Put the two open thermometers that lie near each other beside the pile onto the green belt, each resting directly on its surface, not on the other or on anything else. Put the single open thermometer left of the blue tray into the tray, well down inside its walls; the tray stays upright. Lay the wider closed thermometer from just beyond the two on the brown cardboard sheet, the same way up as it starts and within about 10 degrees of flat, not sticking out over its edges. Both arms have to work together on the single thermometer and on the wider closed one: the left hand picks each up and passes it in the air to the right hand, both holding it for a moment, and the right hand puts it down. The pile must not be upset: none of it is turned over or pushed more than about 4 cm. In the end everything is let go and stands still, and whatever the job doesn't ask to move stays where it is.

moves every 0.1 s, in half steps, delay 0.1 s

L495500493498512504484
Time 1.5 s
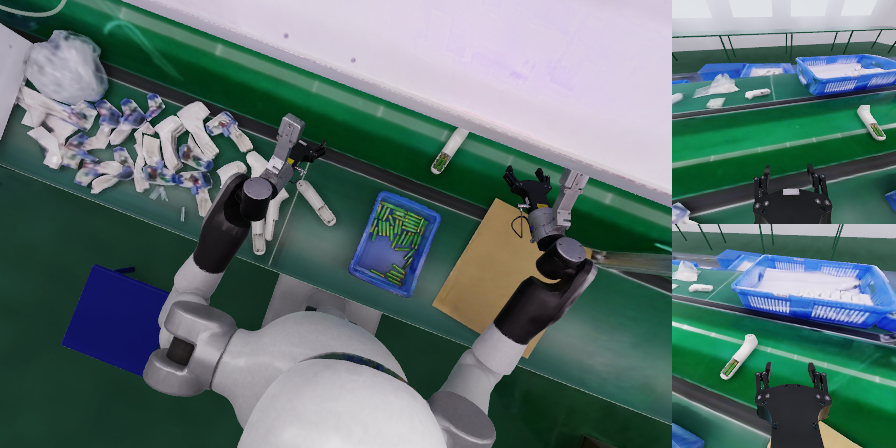C588 R623718290504557582600503493070e588704167 L486719311540560570587500450069e412705209

L489498483495524509484
L472496476495542518489
L468496467493554521500e360372566
L453496466495562527500e361330578
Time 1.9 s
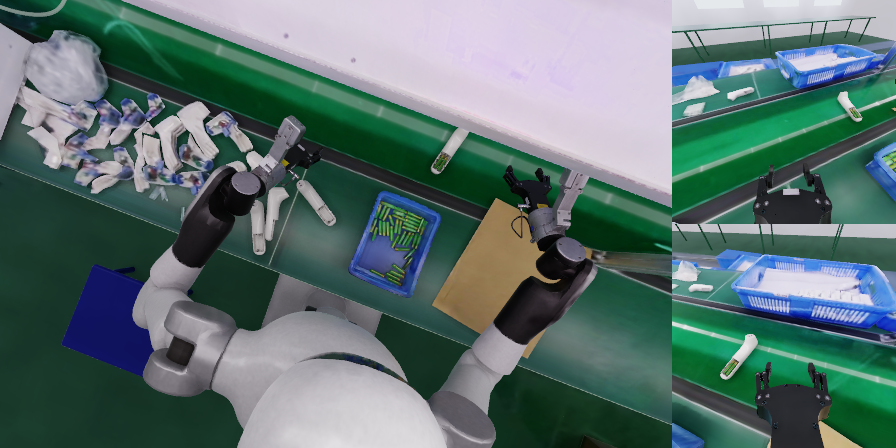C588 R623718290504557582600503493070e588704167 L485719305552565556572502431054e400695215

L451500460493570530500
L448498461493570530500
L449496464493568530500
L452496463494570528500
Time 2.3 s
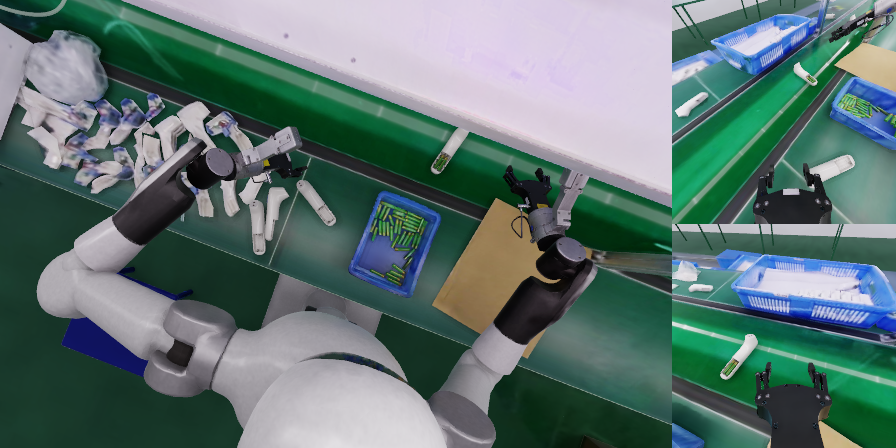C588 R623718290504557582600503493070e588704167 L478719295559578522528505404054e381665229

L457490466496570525500
L461494463498568521500
L464500461501570519500
L463510455506572514500
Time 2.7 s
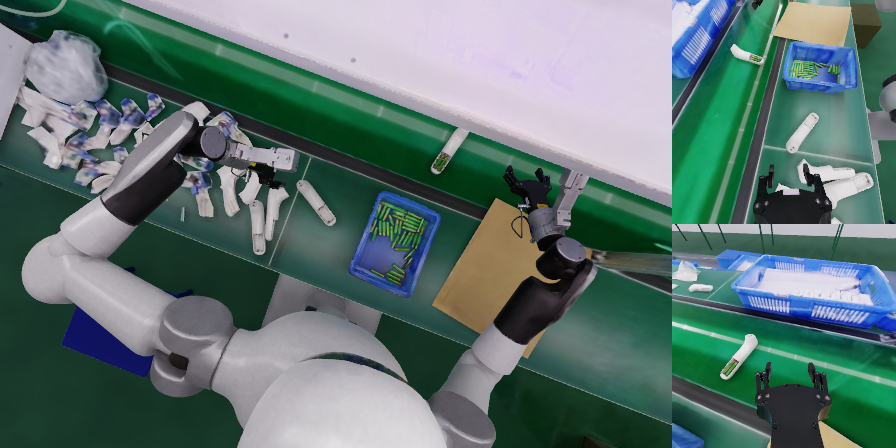C588 R623718290504557582600503493070e588704167 L468719285547588490476502403054e382657236

L462516452508572511500e498456517
L453524448510572510500
L450522450512572511500
L451522447512574511500
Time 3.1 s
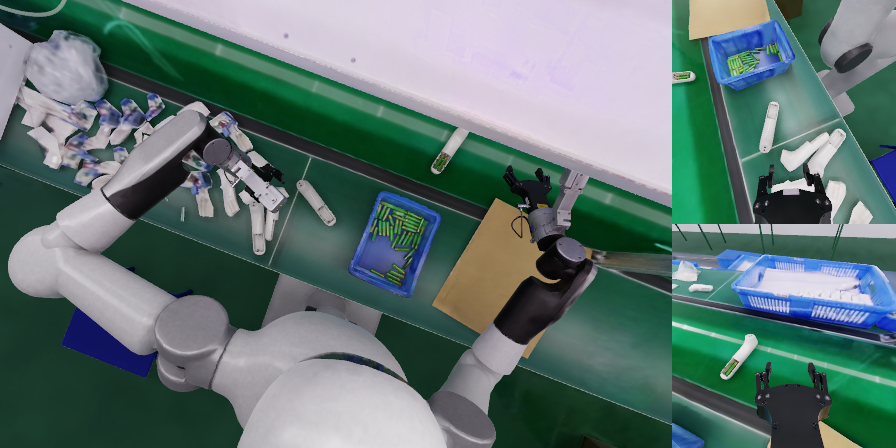C588 R623718290504557582600503493070e588704167 L460723274530592474429503430054e382651239

L454518450513574509500
L459518453511568508500
L463518455510564507500
L471514464508550506500
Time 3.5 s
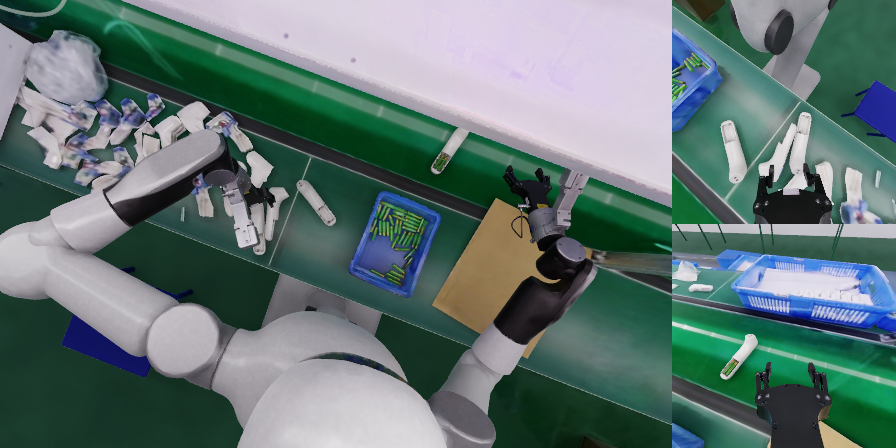C588 R623718290504557582600503493070e588704167 L451728264509595472403502475054e382645240

L478510473505536503500
L489504487502518501500
L497502496
hold
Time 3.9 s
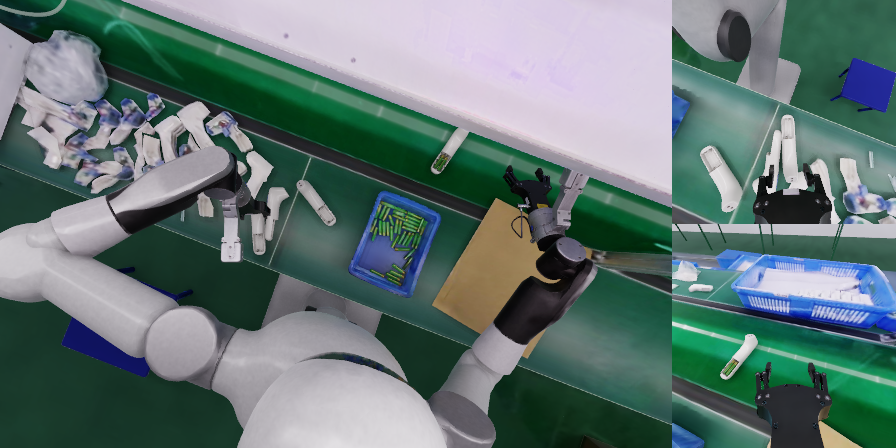C588 R623718290504557582600503493070e588704167 L447730260501596474400500496054e382643240

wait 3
L500508484
L499514468
L499526443
L498534428
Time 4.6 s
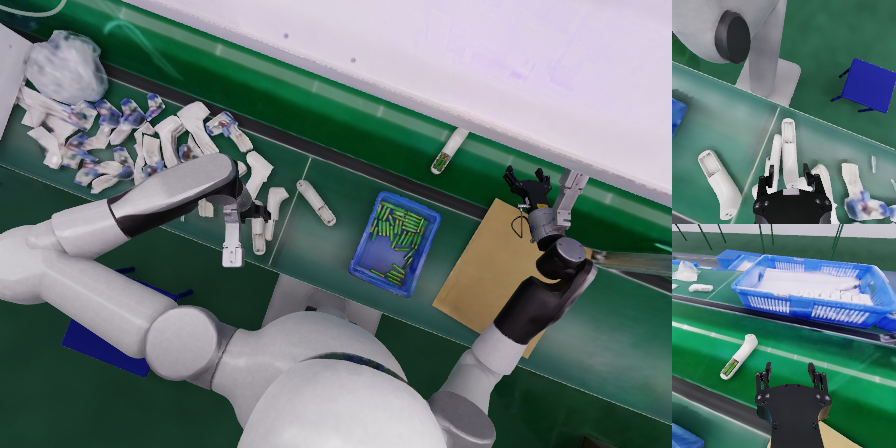C588 R623718290504557582600503493070e588704167 L447732256501597474400500496054e381643238

L498538419
L498540419
L497540433
L498538449
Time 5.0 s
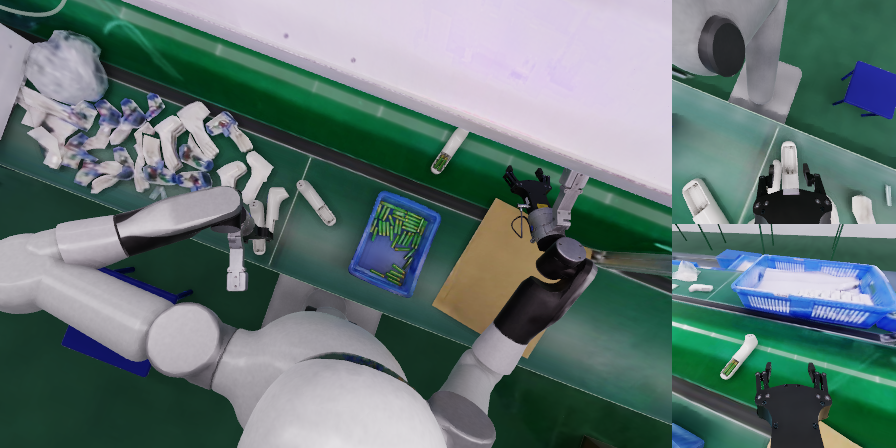C588 R623718290504557582600503493070e588704167 L447740242501597475400500496054e379644236

L499536472
L500534487
L498526495
L497520496
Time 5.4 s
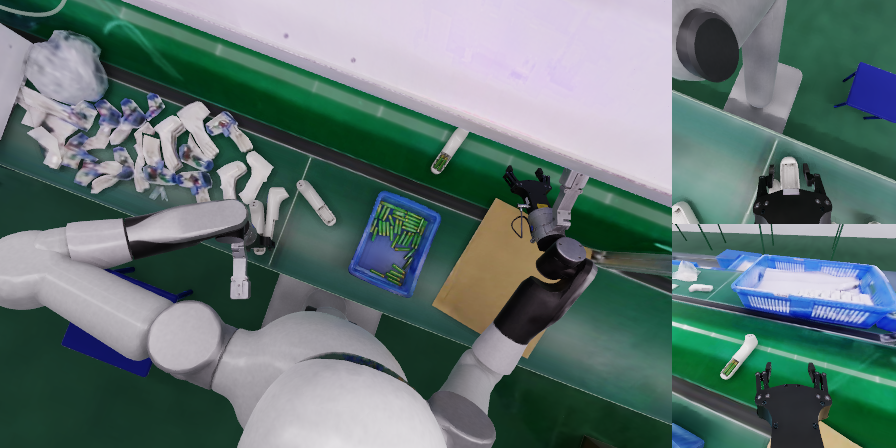C588 R623718290504557582600503493070e588704167 L447747237501596474400500496054e380645237

L499512497500498500460
L499504497500498500460
L499500497500500500460
L501500498500500500467
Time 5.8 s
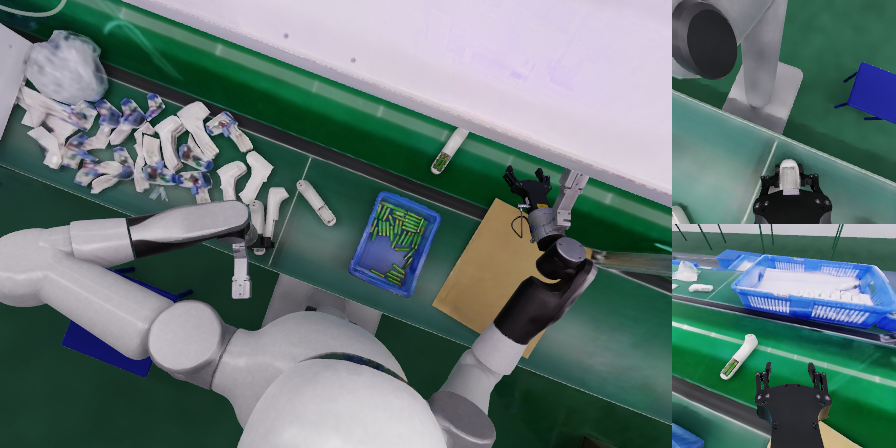C588 R623718290504557582600503493070e588704167 L447749237501597474400500495034e380646237

L501500498500500500467
L499500497500500500467
L500486500
L501472503
L507454520502496501490
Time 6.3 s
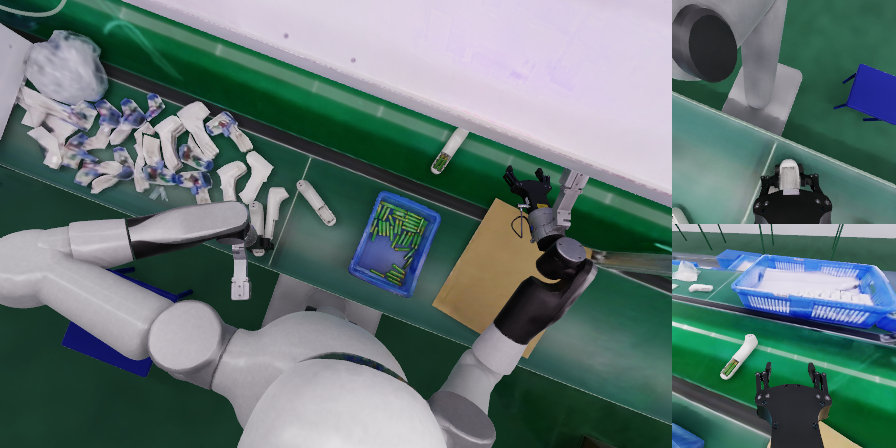C588 R623718290504557582600503493070e588704167 L447747236501596473400500495034e380645237

L512442533503492499490
L522442560504484497490
L528446579503476499490
L535462605504470500490
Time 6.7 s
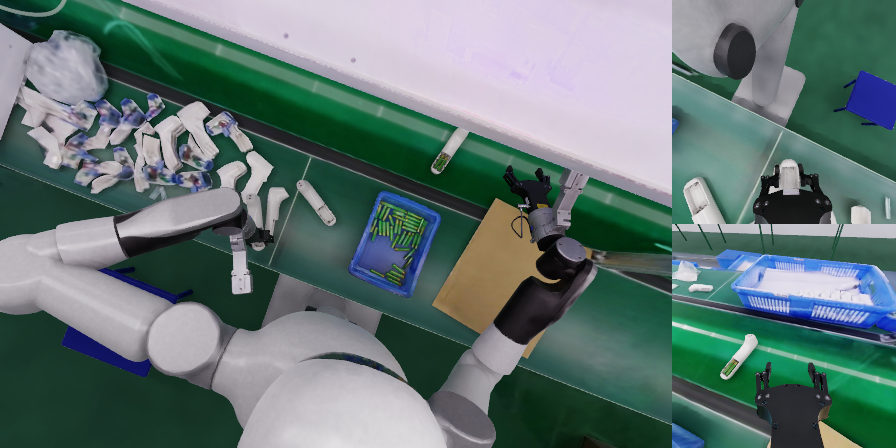C588 R623718290504557582600503493070e588704167 L449737243503596472401499486034e380644236

L541476617504468500490
L543488623503466499490
L546494622503466499490
L544498621503464499490
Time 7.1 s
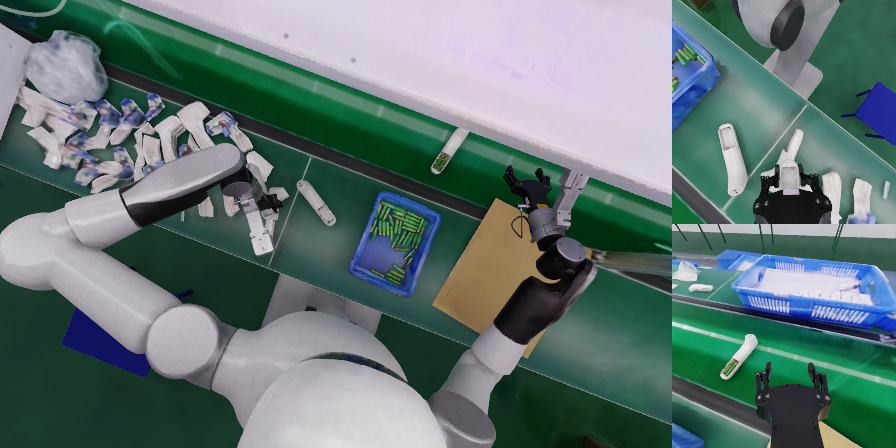C588 R623718290504557582600503493070e588704167 L457733265509596475407499463034e386646245

L544498621503466499490
L544498621503466499490e557498558
L547496620503466499490e564492559
L543496623502466501490
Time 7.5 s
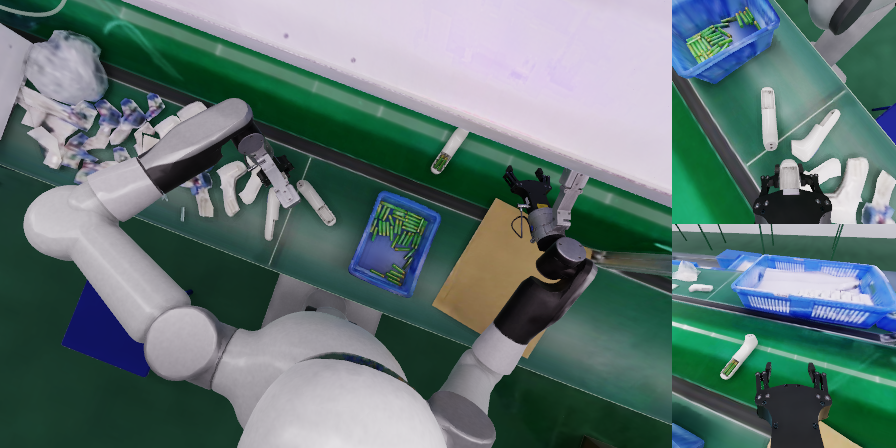C588 R623718290504557582600503493070e588704167 L465733288515596478419499441034e396648256

L544496621502464501490
L542500616502466501490
L543502614501470498490
L541516601501476498490e593500543
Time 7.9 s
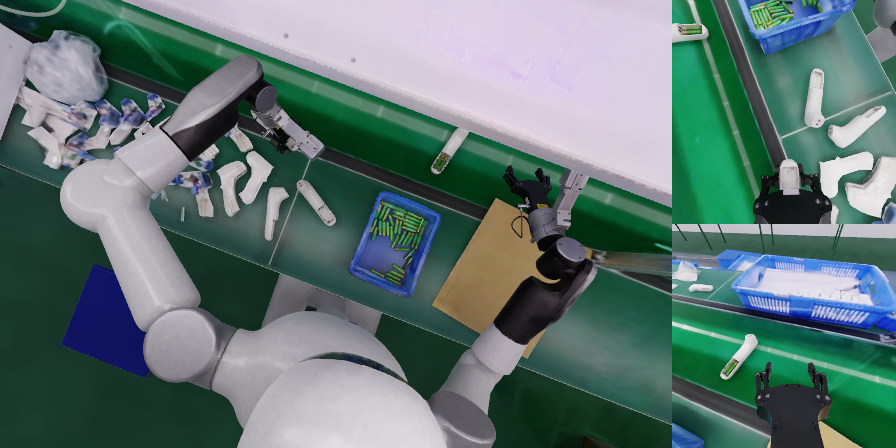C588 R623718290504557582600503493070e588704167 L472733309519597482434499425034e408649265

L536528590500482500490e598504537
L522538569503490504490
L519546549
L510550524
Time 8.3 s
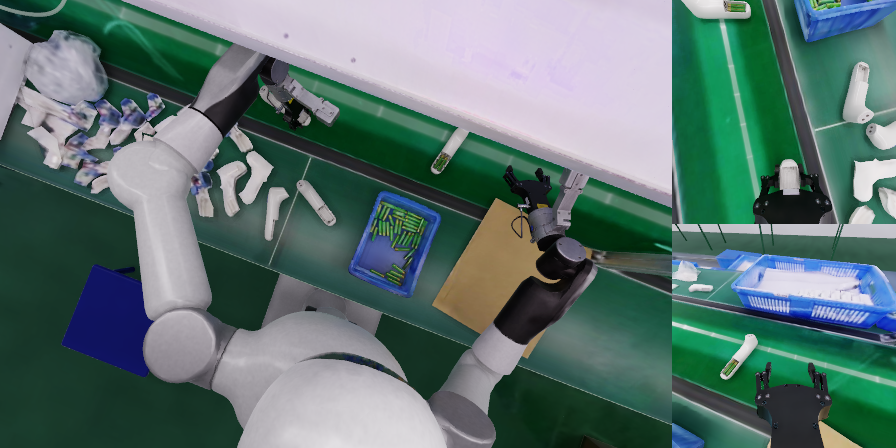C588 R623718290504557582600503493070e588704167 L479739328522597486445500417034e427652272

L508542511
L503530504
L502522501
L502512501500500500518
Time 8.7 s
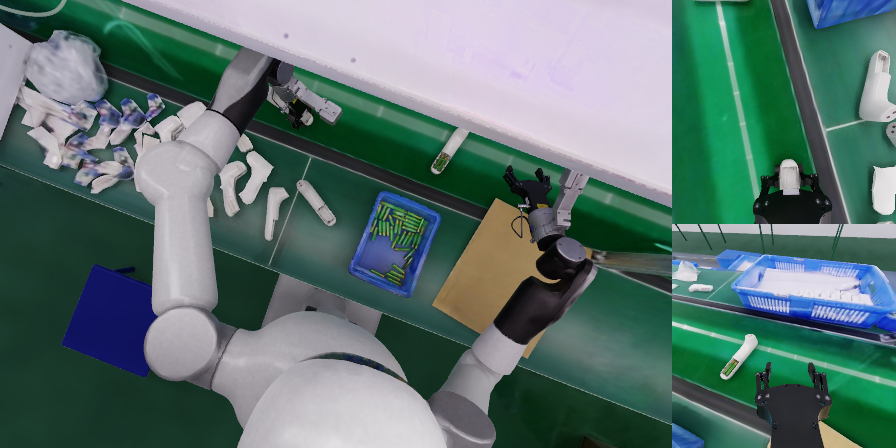C588 R623718290504557582600503493070e588704167 L480747330521597486445500416034e435656273

L502506501500500500518e510490503
L500500500500500500516e507486504
L495496504
L501496503
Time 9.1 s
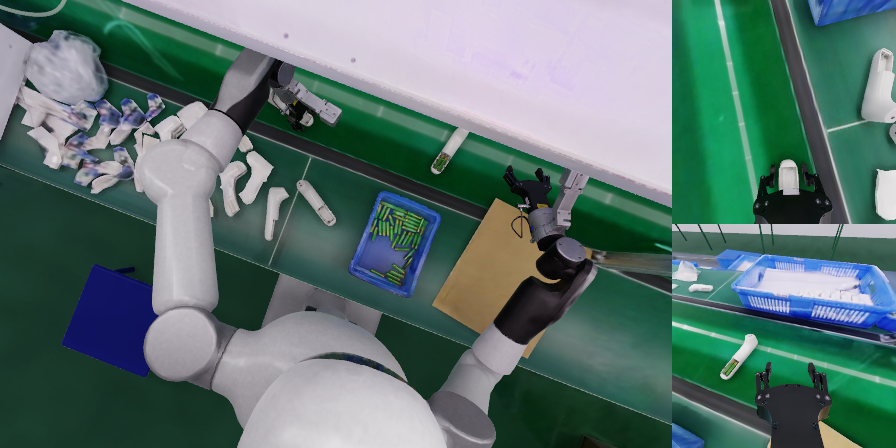C588 R623718290504557582600503493070e588704167 L480748330521597485445499416050e437656273

hold
hold
hold
hold
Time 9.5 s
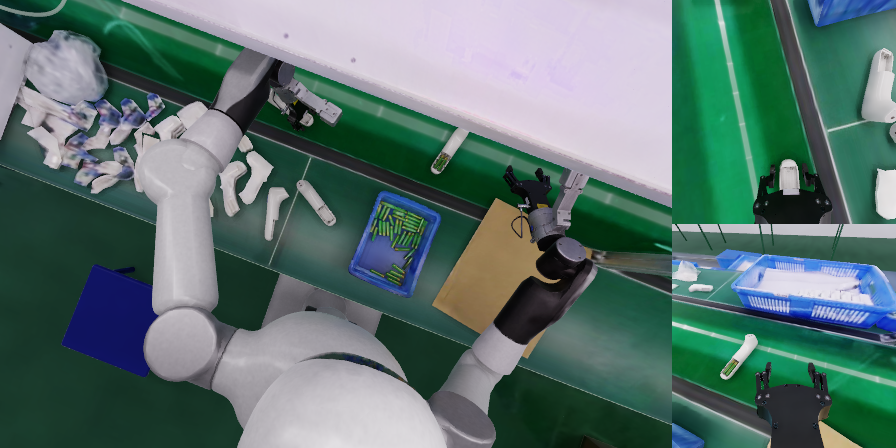C588 R623718290504557582600503493070e588704167 L481748330521597486445500417051e437656273

hold
hold
L503484499
L503466499
L496444486501506498500
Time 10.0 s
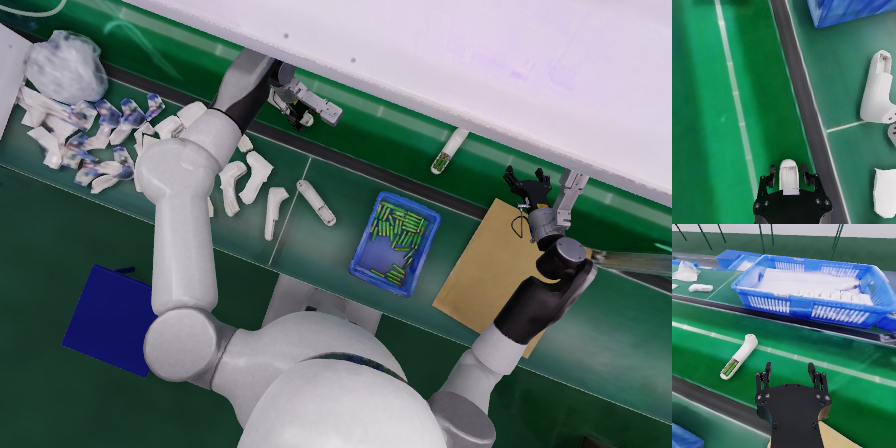C588 R623718290504557582600503493070e588704167 L481746330521597486445500417051e435654273

L490434472501512498500
L476434448500524500500
L467438430500534500500e425436483
L458456409500544500500e422440476
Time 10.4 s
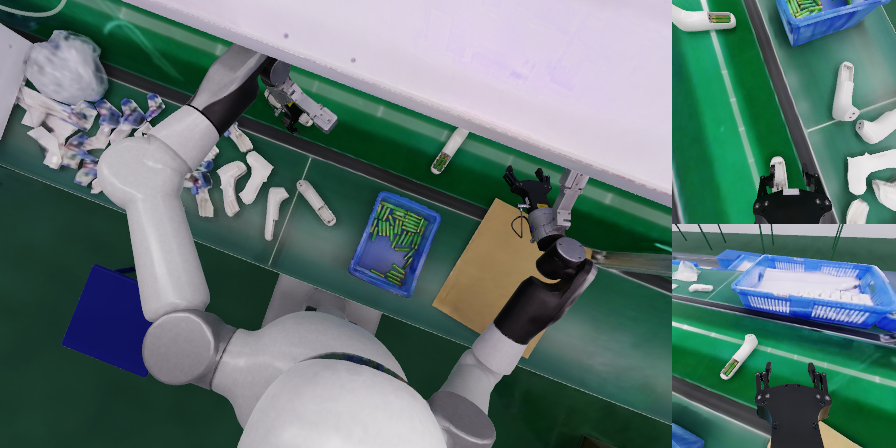C588 R623718290504557582600503493070e588704167 L478734322520596483435500424051e423646272

L452468399500550500500
L453486389500554500500
L454496387500558500500
L456502383498558499500
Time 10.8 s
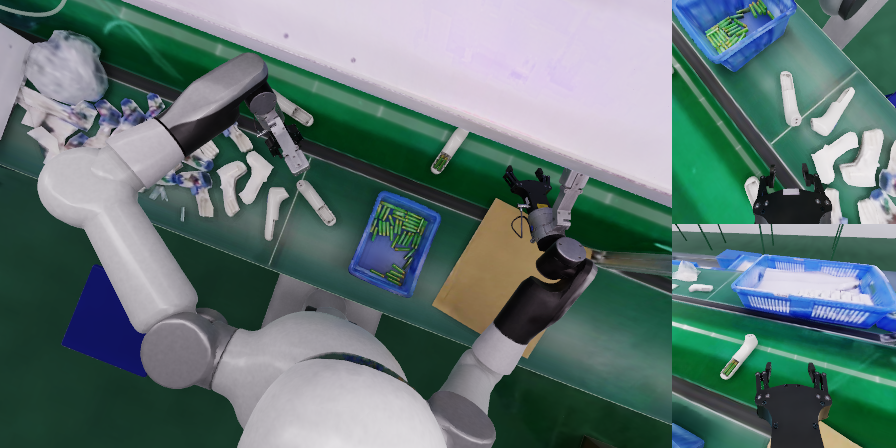C588 R623718290504557582600503493070e588704167 L469729301512597477412500453051e409637266

L455502385498558499500e449476464
L457502393500554500500e457474466
L462498402500550500500
L471500423498538499500
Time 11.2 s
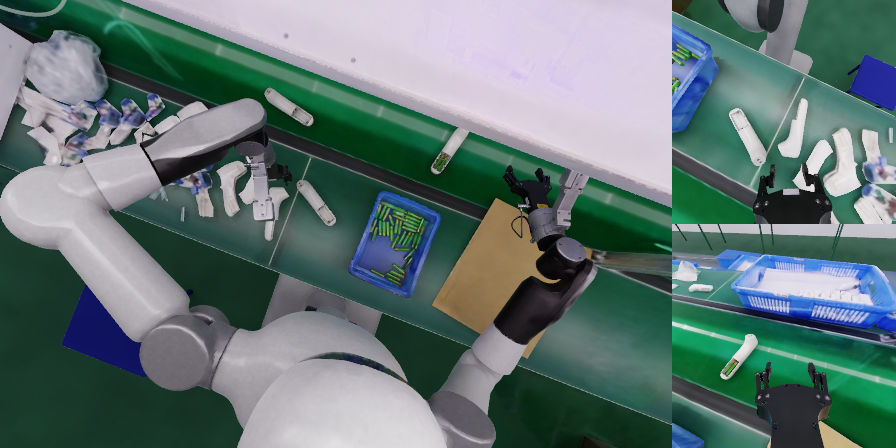C588 R623718290504557582600503493070e588704167 L460730279502597474400500492051e399634259

L477500442500528500500
L488500471500514500500
L497500489e499490497
Le504490502
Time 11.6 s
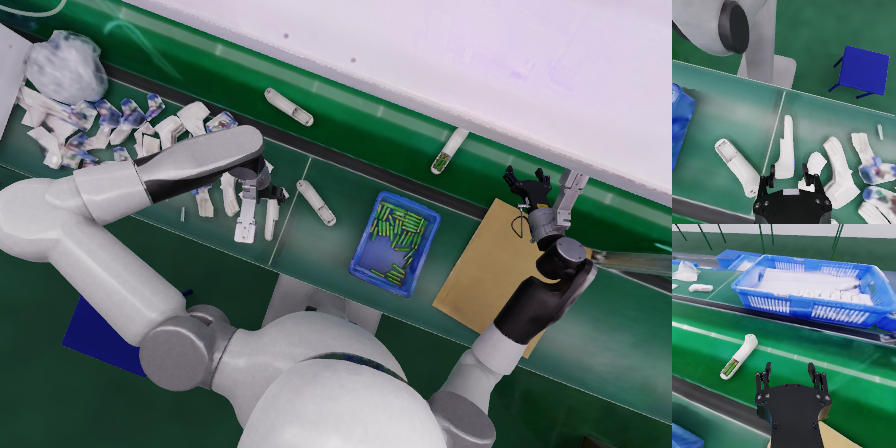C588 R623718290504557582600503493070e588704167 L457730269498596474400500509051e394634255

hold
hold
hold
L501512494
L499524488500502500500
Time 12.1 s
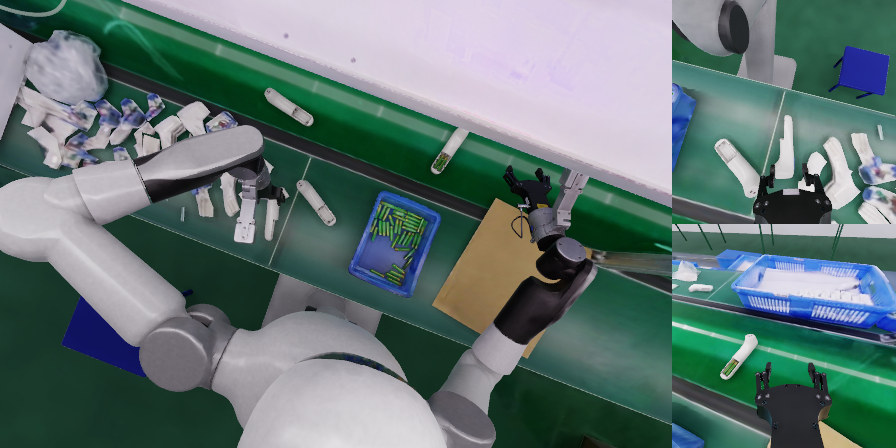C588 R623718290504557582600503493070e588704167 L457730269498596474400500509051e395633256

L497542476500504500500
L496554469
L496554469497504501500
L496550473
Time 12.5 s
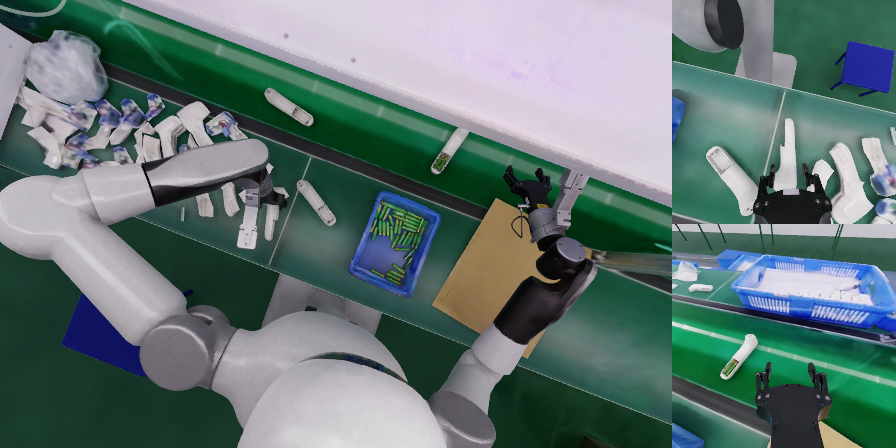C588 R623718290504557582600503493070e588704167 L457738266498597475401501511051e396635257

L497544485
L496540491
L497530496
L497524496
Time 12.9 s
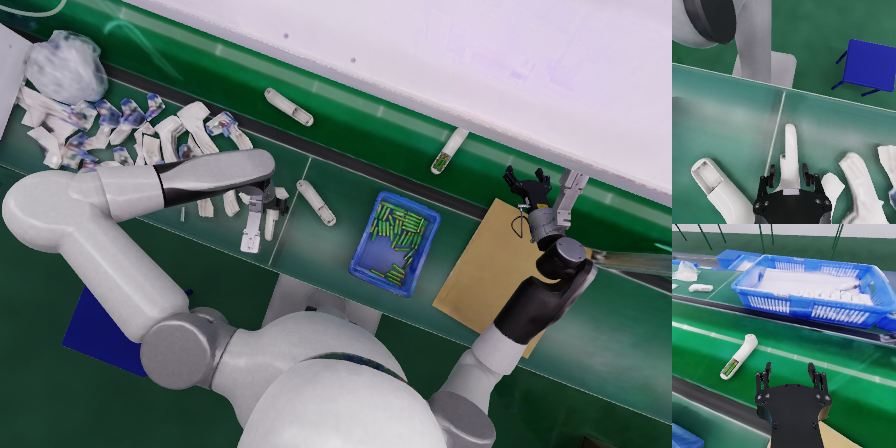C588 R623718290504557582600503493070e588704167 L457746264498597474401501512051e398638259

L498514499499500502460
L496506498499500502460e495514497
L498502499500500500461e494512494
L499502497500500500466
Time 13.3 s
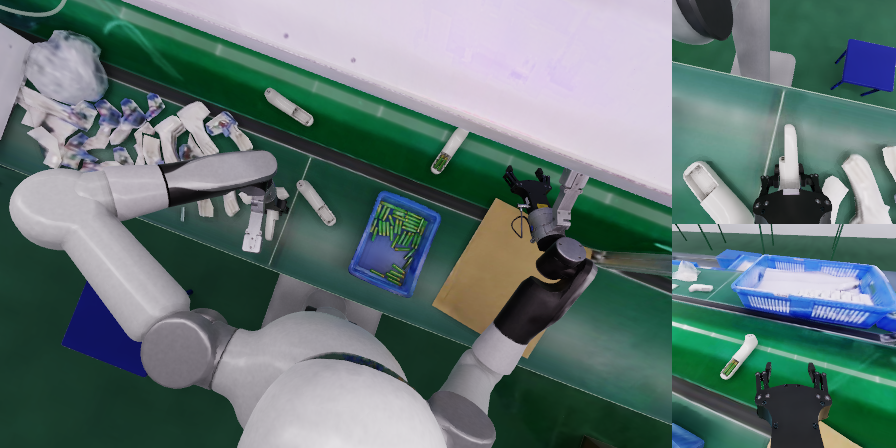C588 R623718290504557582600503493070e588704167 L457748264497597474401500512035e399640259

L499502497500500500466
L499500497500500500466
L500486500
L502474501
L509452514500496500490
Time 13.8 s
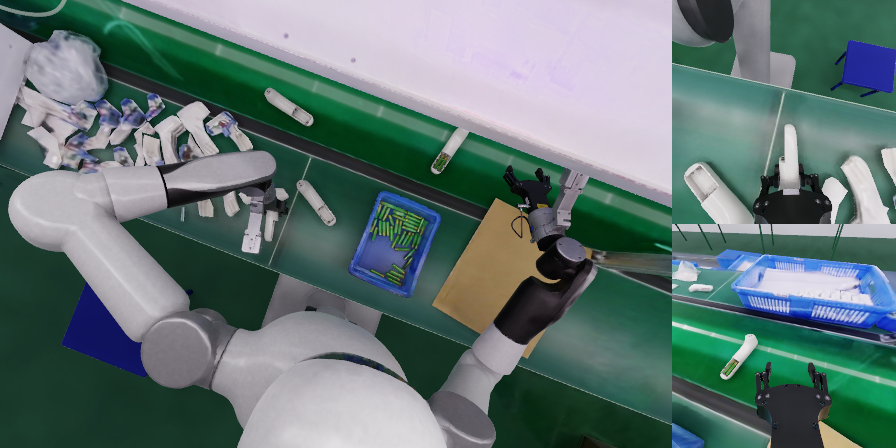C588 R623718290504557582600503493070e588704167 L456747263497596473401500512035e398640259

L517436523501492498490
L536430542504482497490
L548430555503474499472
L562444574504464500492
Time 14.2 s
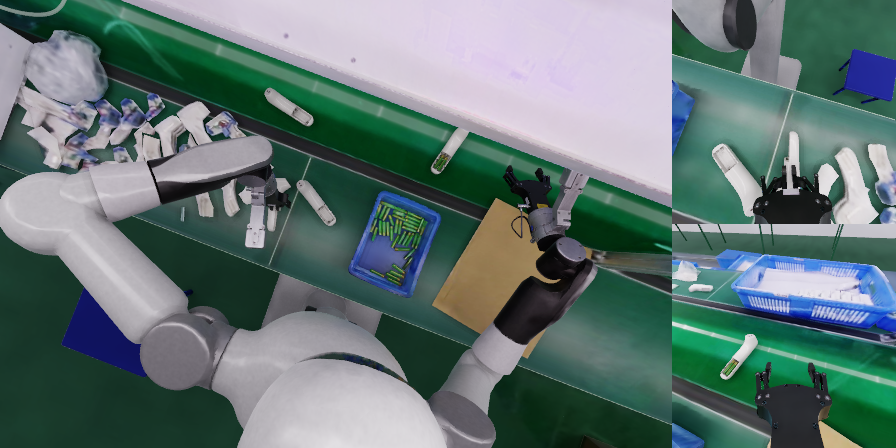C588 R623718290504557582600503493070e588704167 L461735267500596472400500502005e398636258

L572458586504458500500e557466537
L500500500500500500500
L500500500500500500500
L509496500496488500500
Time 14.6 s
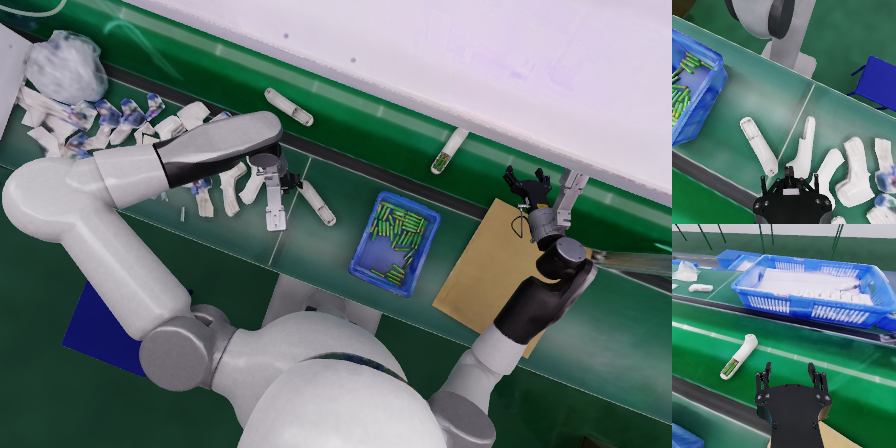C588 R623718290504557582600503493070e588704167 L468730275504596473401500487000e403632262

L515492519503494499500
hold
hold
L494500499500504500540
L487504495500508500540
